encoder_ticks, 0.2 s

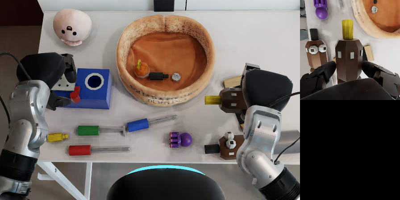R joints -21 -35 30 -19 -67 56 36, 332 -160 108, 19 14 -97, 98 0 20, 49, tips -17 55 129, -18 113 126, -50 44 58. L joints -25 41 -12 -2 42 21 -36, 346 204 112, -2 -28 -96, 99 -14 2, 35, tips 10 62 124, 12 105 131, 46 41 54. Camera 1 3 849, 40 4 -92, 3 -100 -3
1813,1654,2395,1831,1281,2681,2453,49,-17,55,129,-18,113,126,-50,44,58,1764,2519,1909,2029,2522,2292,1634,35,10,62,124,12,105,131,46,41,54

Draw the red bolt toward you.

1825,1640,2378,1823,1297,2668,2443,2,-17,55,128,-18,113,126,-50,44,58,1768,2532,1931,2046,2497,2260,1645,33,10,62,124,12,104,130,46,41,54
